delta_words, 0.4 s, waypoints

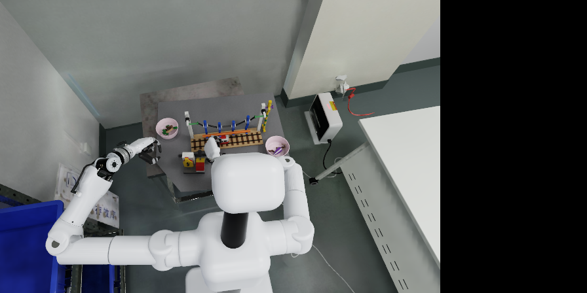R -40 1078 584, 19 88 43, -72 -17 67, 90, tips -40 97 193, -38 201 201, -50 121 152, -70 125 143, -91 131 136. L -281 921 472, 64 76 -3, 5 0 100, 19, tips 22 101 201, 22 157 213, 33 118 159, 55 122 155, 77 127 151. Camera 1124, -2 88 48, 100 2 0

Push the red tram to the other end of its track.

R right 67 down 2 away 9 tipaway 2 cw 4 tipright 3 open 4t500500500i500500500 L right 0 tipaway 0 open 6t500501500i500499500
